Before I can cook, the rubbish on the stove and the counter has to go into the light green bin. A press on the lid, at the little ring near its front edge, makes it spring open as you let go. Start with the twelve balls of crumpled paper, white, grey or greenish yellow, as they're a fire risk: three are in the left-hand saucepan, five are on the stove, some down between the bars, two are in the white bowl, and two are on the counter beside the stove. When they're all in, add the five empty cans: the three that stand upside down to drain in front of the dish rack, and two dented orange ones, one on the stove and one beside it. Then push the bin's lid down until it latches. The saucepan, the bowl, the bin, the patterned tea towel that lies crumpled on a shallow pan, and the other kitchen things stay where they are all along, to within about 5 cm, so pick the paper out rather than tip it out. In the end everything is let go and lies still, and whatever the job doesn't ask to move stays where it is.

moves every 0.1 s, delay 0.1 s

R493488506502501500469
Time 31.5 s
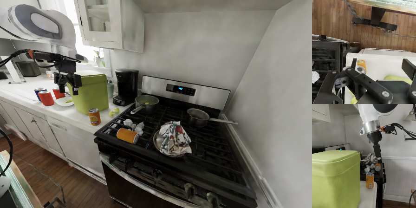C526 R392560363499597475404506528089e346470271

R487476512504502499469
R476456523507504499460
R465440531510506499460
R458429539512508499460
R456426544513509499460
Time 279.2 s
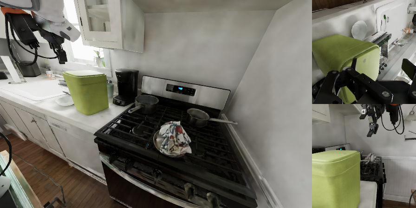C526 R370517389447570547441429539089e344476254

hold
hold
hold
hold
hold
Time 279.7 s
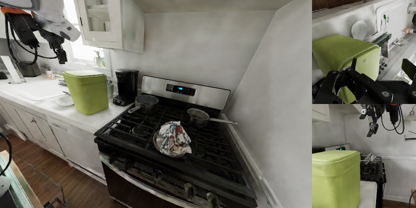C526 R370517389447570547441429539089e344476254

hold
hold
hold
hold
hold
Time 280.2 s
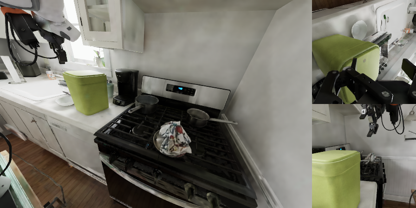C526 R370517389447570547441429539089e344476254

done
